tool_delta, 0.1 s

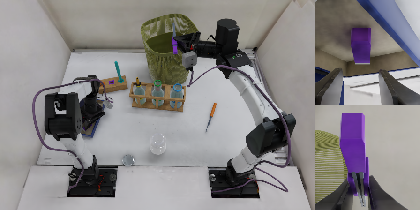R 63 537 582, -95 14 27, -8 -97 22, 14. L -359 898 410, -21 95 -22, 74 1 -67, 32. Camera 940, -1 87 50, 100 1 0

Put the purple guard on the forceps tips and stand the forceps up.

R500500500500500500486 L502500509500500500500
